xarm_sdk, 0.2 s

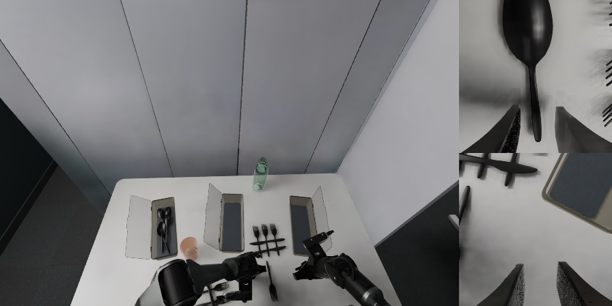R 170 -262 125, 30 4 -95, 29 -96 5, 26. L 185 -30 27, 16 2 -99, -4 100 1, 26. Camera -62 36 976, 68 -4 -73, -5 -100 1
right.set_servo_cartesian([169.9, -261.5, 125.5, 177.1, -17.6, 17.8])
right.set_gripper_position(232)
left.set_servo_cartesian([184.9, -30.1, 26.9, 179.2, 9.5, -177.9])
left.set_gripper_position(234)

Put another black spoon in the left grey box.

right.set_servo_cartesian([169.9, -261.6, 125.5, 177.1, -17.7, 17.9])
right.set_gripper_position(243)
left.set_servo_cartesian([191.0, -34.4, 10.0, 180.2, 9.9, -177.6])
left.set_gripper_position(242)
